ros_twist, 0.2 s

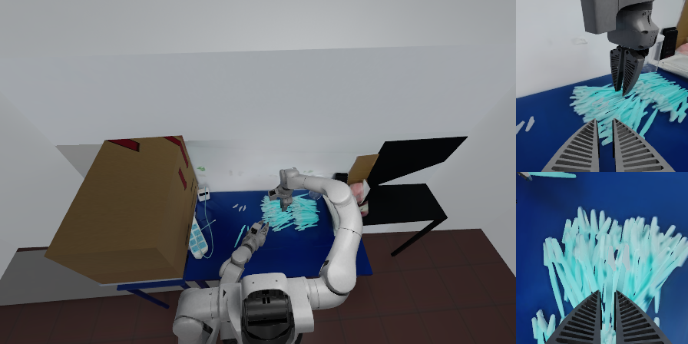R 553 -170 52, 0 1 -100, 99 13 0, 19. L 442 -49 97, 75 -43 -51, -50 -87 0, 20. Camera -129 22 1303, 61 -4 -79, -8 -100 -1

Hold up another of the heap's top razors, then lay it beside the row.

right_twist: {linear: {x: 0.004, y: 0.002, z: 0.001}, angular: {x: 0.00, y: -0.01, z: -0.02}}
right_gripper: {position: 0.019}
left_twist: {linear: {x: 0.000, y: 0.000, z: 0.000}, angular: {x: 0.00, y: 0.00, z: 0.00}}
left_gripper: {position: 0.022}
